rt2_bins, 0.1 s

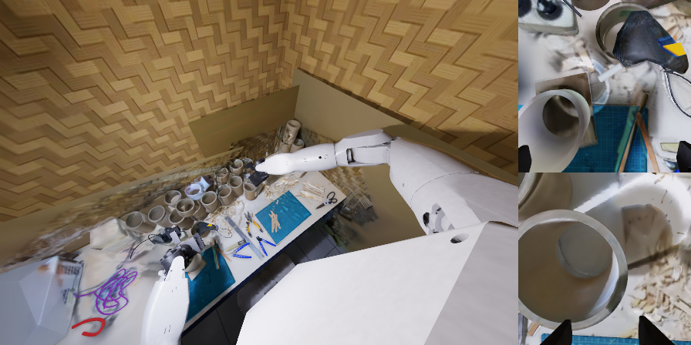R 569 -239 174, 24 3 -97, 7 -100 -1, 40. L 442 213 229, 42 0 -91, 0 -100 0, 89. Base. Head -35 56. Camera 184 14 944, 46 -33 -82, -58 -81 0

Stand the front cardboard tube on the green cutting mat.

0 129 126 127 127 130 128 141 128 128 128 128 128 128 3 128 128 128 128 128
